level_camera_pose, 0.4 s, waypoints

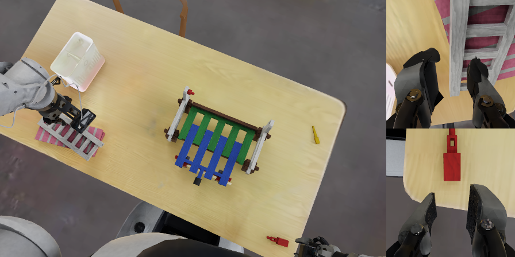R 315 870 -157, -57 81 16, 29 1 96, 32. L -407 835 240, -3 100 -6, -54 -7 -84, 26. Camera 920, 0 97 24, 100 0 0
R579718211443581516529501596032 L398709310497600494446493416026

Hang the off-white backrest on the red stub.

R579718211443581516529501596031 L398708309496600494443493418027
